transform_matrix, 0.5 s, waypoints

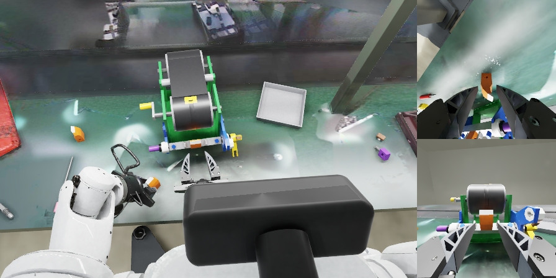R 383 59 116, 100 9 2, 9 -100 -1, 46. L 338 211 48, 39 -32 -86, 65 76 1, 46. Camera 11 48 872, 50 -3 -87, -5 -100 0
right matrix: -0.018 0.095 0.995 0.383 -0.009 -0.995 0.094 0.059 1.000 -0.008 0.018 0.116; gripper: 0.046
left matrix: -0.657 0.647 0.387 0.338 0.561 0.763 -0.322 0.211 -0.503 0.006 -0.864 0.048; gripper: 0.046

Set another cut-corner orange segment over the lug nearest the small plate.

right matrix: -0.006 0.094 0.996 0.383 0.002 -0.996 0.094 0.059 1.000 0.003 0.005 0.116; gripper: 0.047
left matrix: -0.659 0.647 0.384 0.330 0.561 0.763 -0.321 0.217 -0.500 0.004 -0.866 0.062; gripper: 0.047
